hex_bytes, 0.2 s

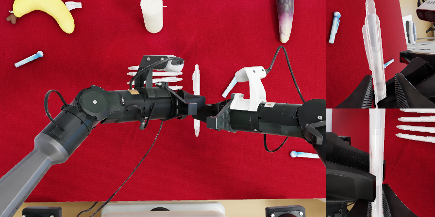R 72 645 25, -81 58 10, 59 79 19, 10. L 62 637 47, 84 53 9, 54 -82 -18, 21. Camera 853, -1 100 5, 100 1 0

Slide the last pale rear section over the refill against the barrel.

80F8027FD800800800FFF7D77F375F7FF7F780AC6A
